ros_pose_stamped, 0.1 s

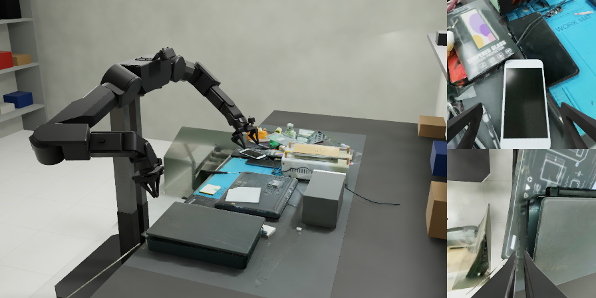R 213 -362 117, 28 2 -96, 96 6 29, 8. L 335 410 61, 62 -31 -72, -46 -89 -1, 91. Camera 939 -1669 826, -32 88 -34, 94 34 0
right_pose: {position: {x: 0.2127, y: -0.3617, z: 0.1175}, orientation: {x: 0.677, y: 0.722, z: 0.105, w: 0.098}}
right_gripper: {position: 0.0085}
left_pose: {position: {x: 0.3348, y: 0.4103, z: 0.0614}, orientation: {x: 0.900, y: -0.223, z: 0.364, w: 0.084}}
left_gripper: {position: 0.0907}

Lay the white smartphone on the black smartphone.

right_pose: {position: {x: 0.2126, y: -0.3617, z: 0.1174}, orientation: {x: 0.677, y: 0.722, z: 0.105, w: 0.098}}
right_gripper: {position: 0.0086}
left_pose: {position: {x: 0.3432, y: 0.4003, z: 0.0351}, orientation: {x: 0.901, y: -0.218, z: 0.365, w: 0.088}}
left_gripper: {position: 0.0916}
